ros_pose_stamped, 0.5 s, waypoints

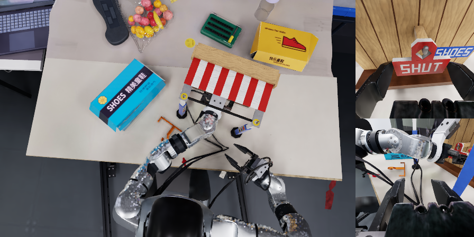R 234 -160 98, 53 84 -10, 85 -53 -2, 45. L 452 -99 74, 92 -26 -28, -27 -96 1, 83. Camera 154 24 919, 19 3 -98, 17 -99 1
right_pose: {position: {x: 0.2341, y: -0.1598, z: 0.0979}, orientation: {x: -0.652, y: -0.353, z: -0.585, w: 0.329}}
right_gripper: {position: 0.0448}
left_pose: {position: {x: 0.4518, y: -0.0989, z: 0.0743}, orientation: {x: 0.793, y: -0.108, z: 0.594, w: 0.084}}
left_gripper: {position: 0.0826}

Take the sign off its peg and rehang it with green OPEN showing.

right_gripper: {position: 0.0454}
left_pose: {position: {x: 0.4517, y: -0.0991, z: 0.0744}, orientation: {x: 0.790, y: -0.113, z: 0.597, w: 0.082}}
left_gripper: {position: 0.0635}
